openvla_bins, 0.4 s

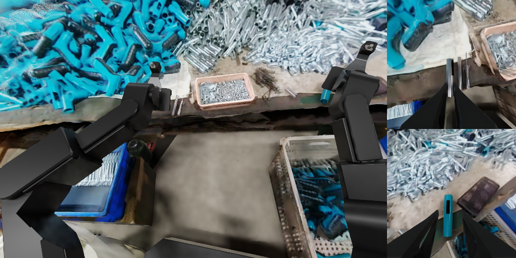R 471 -158 590, 44 -30 85, 87 39 -31, 46. L -104 -94 628, 17 -4 99, 98 10 -16, 13. Camera 1149, -8 -50 -86

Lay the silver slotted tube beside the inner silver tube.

129 131 134 127 128 129 120 129 129 131 129 128 128 0
